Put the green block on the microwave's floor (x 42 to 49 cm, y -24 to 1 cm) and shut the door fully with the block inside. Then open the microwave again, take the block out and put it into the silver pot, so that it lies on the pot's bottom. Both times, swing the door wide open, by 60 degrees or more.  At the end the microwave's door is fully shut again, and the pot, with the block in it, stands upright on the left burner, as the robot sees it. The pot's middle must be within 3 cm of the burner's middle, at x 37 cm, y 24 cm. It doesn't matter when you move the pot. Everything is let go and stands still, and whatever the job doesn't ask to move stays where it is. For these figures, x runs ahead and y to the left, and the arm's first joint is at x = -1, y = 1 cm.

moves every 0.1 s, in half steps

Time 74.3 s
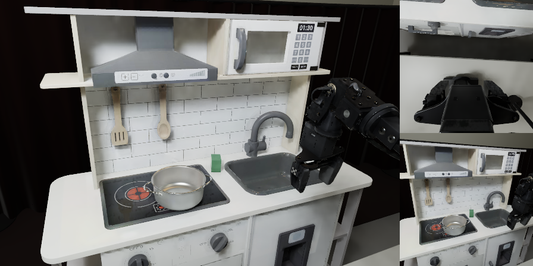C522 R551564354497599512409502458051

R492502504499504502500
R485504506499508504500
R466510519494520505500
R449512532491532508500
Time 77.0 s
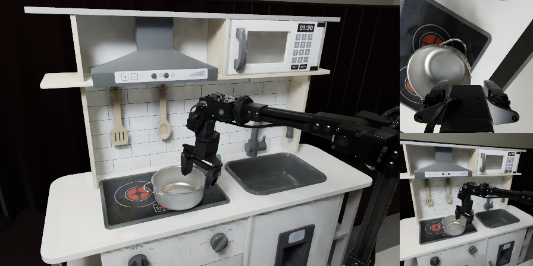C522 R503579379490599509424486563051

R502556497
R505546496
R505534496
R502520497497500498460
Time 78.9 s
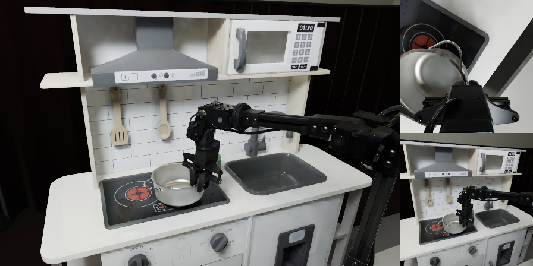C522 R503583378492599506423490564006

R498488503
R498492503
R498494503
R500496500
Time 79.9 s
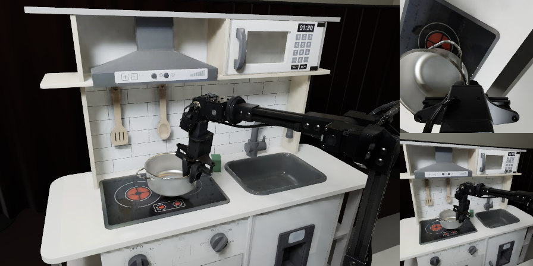C522 R497579381489599509425486564006

R415514513
R409528511
R432542504498498496495
R456550499498498496495
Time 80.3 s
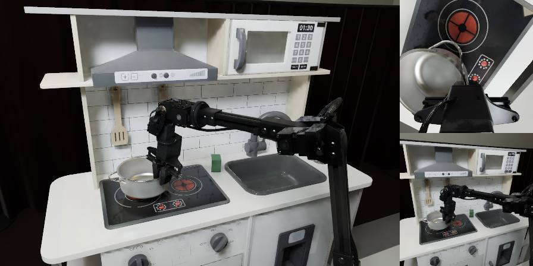C522 R483584383491599506424489564006

R481540498
R492530501
R498518499501498498535
R501512498500500497535
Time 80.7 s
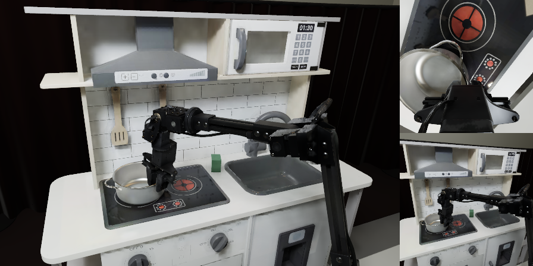C522 R481586383489599508424487564024

R502510497500500497526
R500510497500500497507
R500508497
R501510496
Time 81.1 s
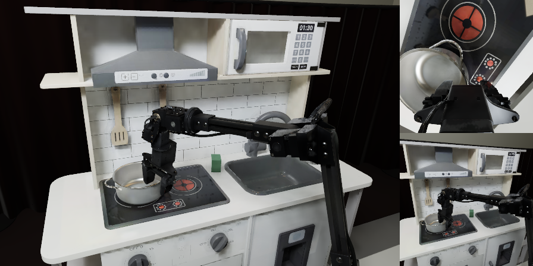C522 R480586383490599508424487563040

R501508498
R500506500
hold
hold
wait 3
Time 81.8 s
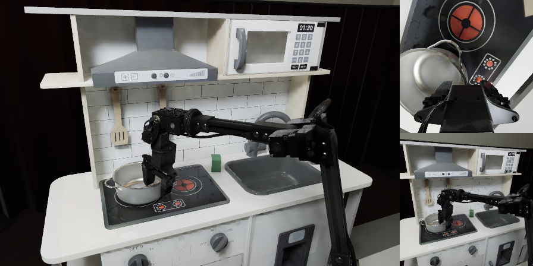C522 R481587383490599508424488564040

hold
R500488500
R501478498
R505452504502498501500
R507430508506496502500
R527412520522484507500
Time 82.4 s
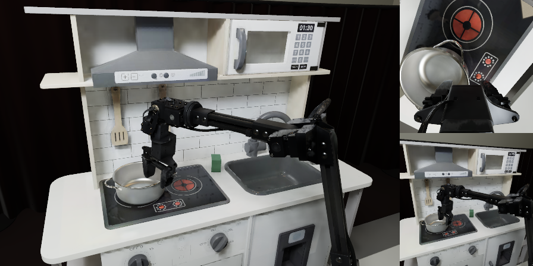C522 R481581384492599510422487562040

R550404530536474509500
R573388533547470510500
R588384536554468508500
R595386534558466503506
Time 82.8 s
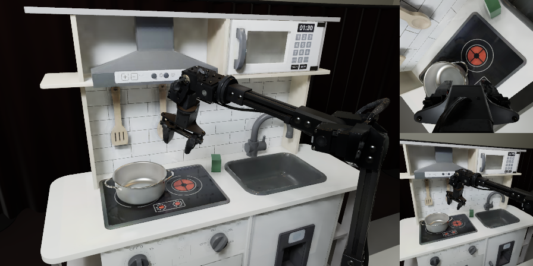C522 R494561390482591537410469532041

R598386533562464501506
R593392533564462498507
R589394535568464496500
R580400540569470492500
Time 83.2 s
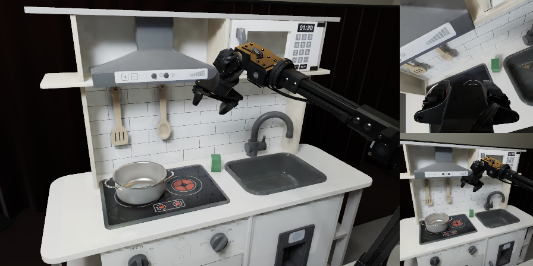C522 R509541398468567567406468487049

R574406545569474492500
R571408549568482489500
R578410553570492487500
R567424548557500488500
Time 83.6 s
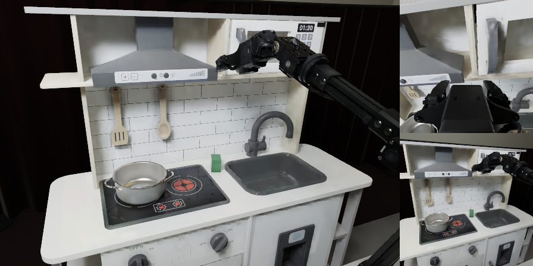C522 R520523409459532586409490460049

R560440543543508490500
R529462544525506494500
R506480549510506500500
R492494544
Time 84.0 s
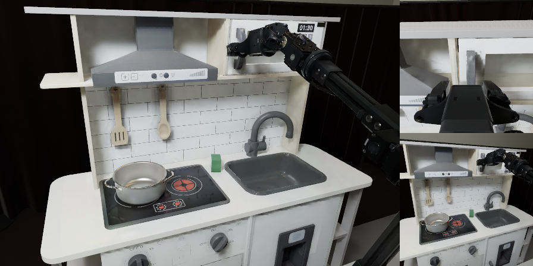C522 R524517417462519591408499462049

R492502537
R498494519501500498460
R502492507503500500460
R504494501503502500465
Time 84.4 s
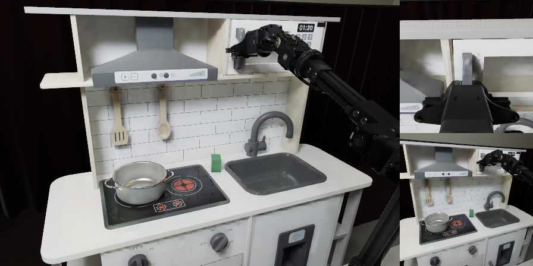C522 R524517421464519591407499463014

R507494500503502500485
R501492498503500500489
R500492497503500500489
R501494498503500500489
R501494498
R501496498
hold
R501496498
hold
R506498489502496501490
R510500480502494501490
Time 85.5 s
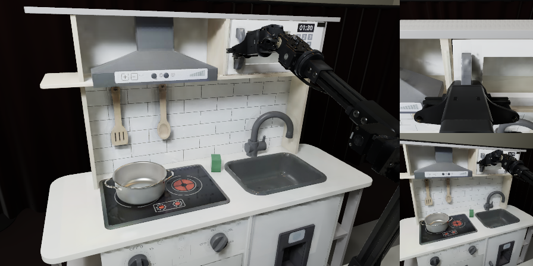C522 R524517421462519591408500462013

R522502461503490502490
R532502444505486504490
R550502430506484505490
R560502420505482506490
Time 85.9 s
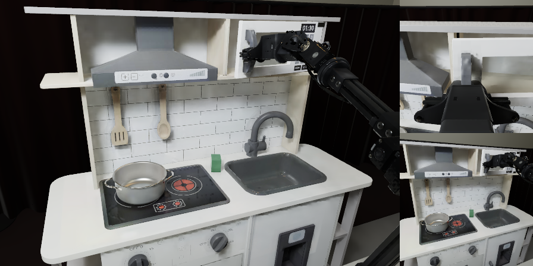C522 R530518411450513586414501450013

R578498416507482508490
R589498419508482506490
R596498429508486506490
R598500439507488508490
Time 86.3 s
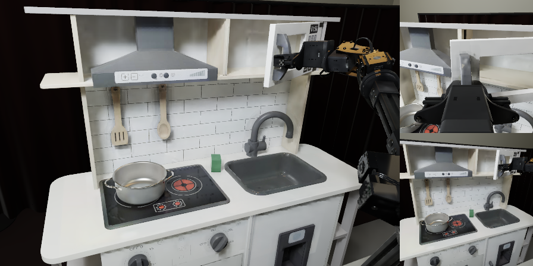C522 R542518398435508576424502435015

R608500446506488509490
R620500447507486510490
R635502457506482512490
R649504462504480515490
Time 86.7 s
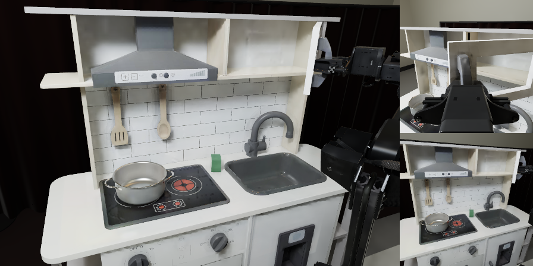C522 R558518389423502563437503423016

R648506476502482514490
R640504487501486516490
R605504497499496514490
R571504499499504512490
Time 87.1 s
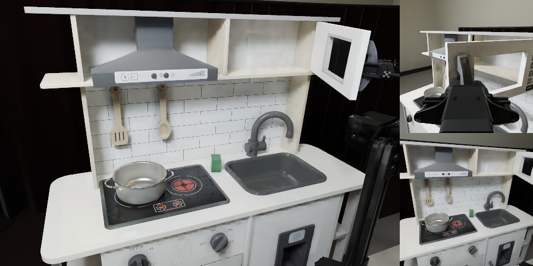C522 R577519385412497547453504412017

R544500498498506509524
R532500497498508509524
R524502495498508506519
R507500498
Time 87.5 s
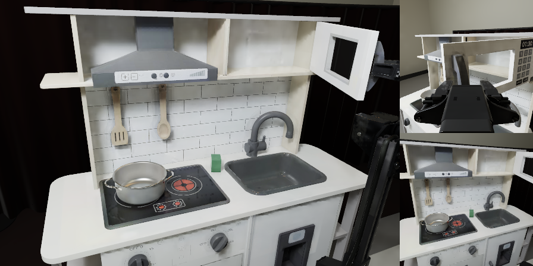C522 R583519385414495552448501414040

R504500498
R504500498
R504500498
hold
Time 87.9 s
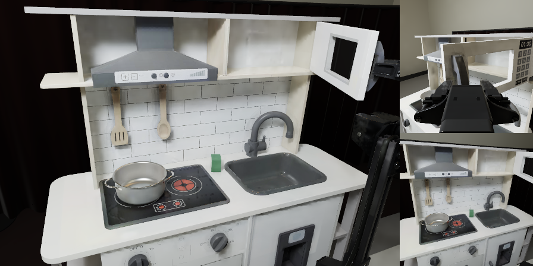C522 R584518385415494552448500415040

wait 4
R512500494
R523500490
R535504486500510497500
R542508484498518496500
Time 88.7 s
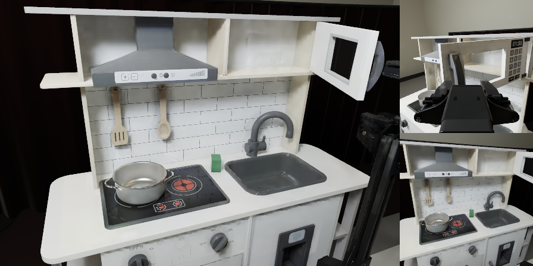C522 R589518383418493556444499417040

R525532486486516482500
R507556490474512471500
R488582486462506457500
R477602478451500448500
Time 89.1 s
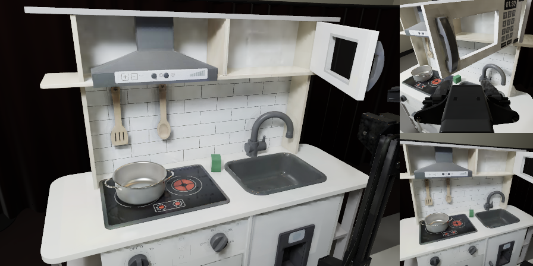C522 R593534381425526561436494424040

R460604467446496449500
R448602463443496450500
R424598478449508454500
R409594491458520456500
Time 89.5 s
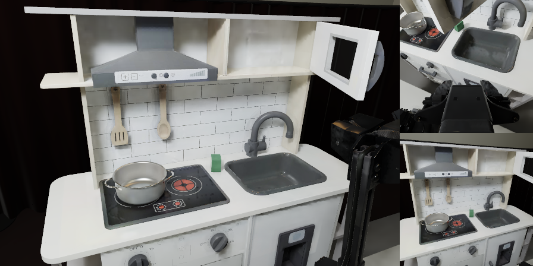C522 R585554376440566545431486429040

R391584505473532470507
R383574519487542480507
R389560524489540492507
R396546529488532499500
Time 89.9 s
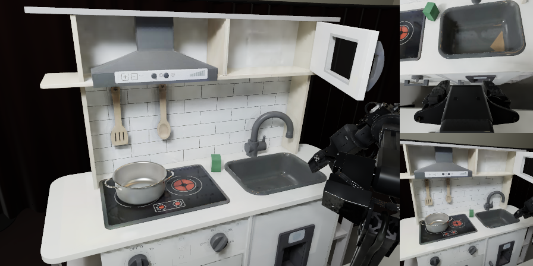C522 R565571381470582548407484468049

R402536541482524497500
R403528549478516493500
R391518565482508487500
R382516577486506482500
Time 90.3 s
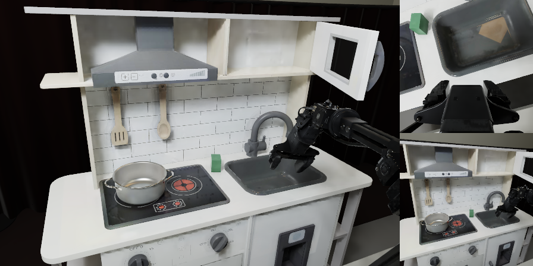C522 R548576392486589542401487493049

R369518574493502482500
R364522568499500482500
R368528559496498485500
R376534552494498485500
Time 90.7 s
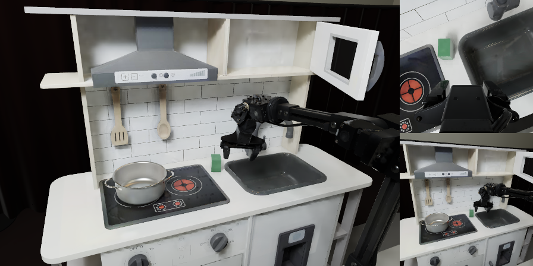C522 R524578407497590543400496501049

R415542543483496490500
R446546539475494494500
R476534529480498497500
R493526520484498498500
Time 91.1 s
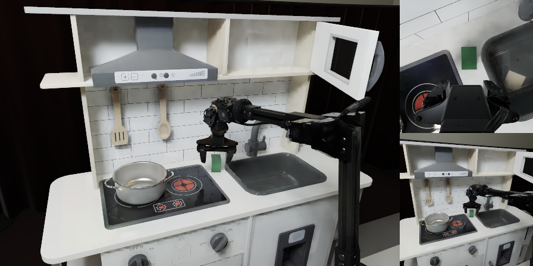C522 R514585414500595531400499501049

R503510510491498498500
R504502505
hold
hold
